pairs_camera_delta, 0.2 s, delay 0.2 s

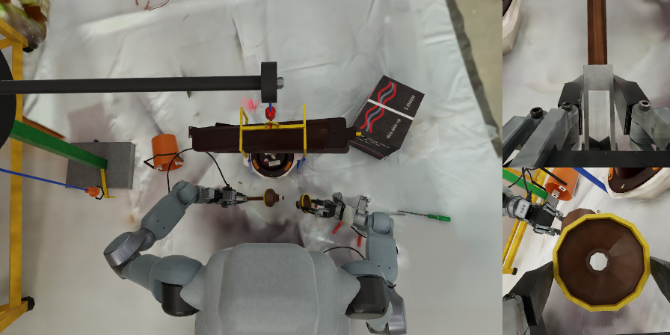R 233 153 1435, -86 -21 46, 51 -29 81, 80. L -29 140 1532, 80 13 58, -2 98 -19, 23. Camera 1591, -6 -19 -98

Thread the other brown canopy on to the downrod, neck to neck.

R: position x=-16 y=-24 z=-4 rotation rx=-4.9 ry=-7.9 rz=+10.0 grip=-42 | L: position x=+0 y=+0 z=+0 rotation rx=+0.1 ry=-0.1 rz=+0.0 grip=-23
